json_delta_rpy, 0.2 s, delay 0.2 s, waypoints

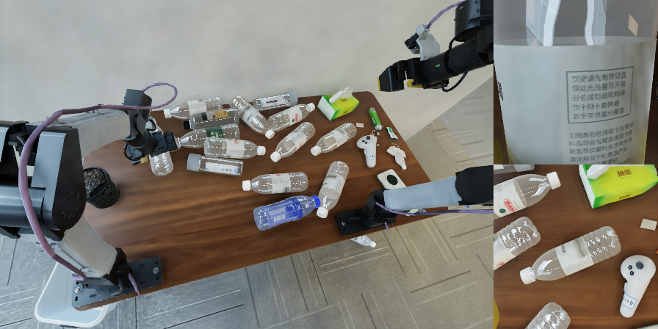R 276 -408 322, 48 1 -88, 0 -100 -1, 94. L 341 244 41, 20 -19 -96, 13 -97 21, 84. Camera -69 145 687, 43 -23 -87, -24 -96 13

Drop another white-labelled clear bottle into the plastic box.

{"right": {"position": {"x": 0.0, "y": 0.1, "z": 0.1}}, "left": {"position": {"x": -6.9, "y": -0.1, "z": -13.2}, "rotation": {"roll": 0.3, "pitch": 1.0, "yaw": 0.0}, "grip": 0.74}}
